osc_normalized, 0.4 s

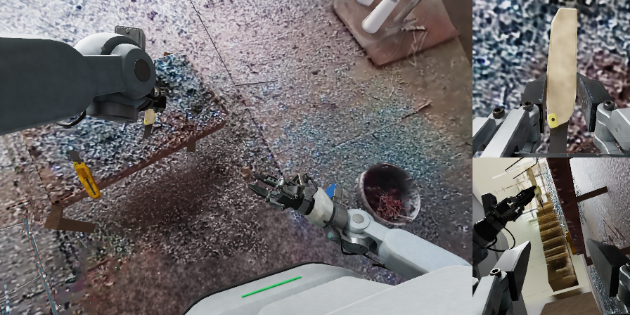R 297 -17 263, 61 79 0, -22 17 -96, 53. L 526 197 307, 36 -6 -93, -25 -97 -3, 26. Camera 191 161 864, 28 -23 -93, -26 -95 16

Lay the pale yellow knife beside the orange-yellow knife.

[0.147, 0.080, -0.132, -0.128, -0.400, 0.189, 0.08, -0.581, -0.314, 0.061, 0.053, -0.166, -0.494, 1.00]
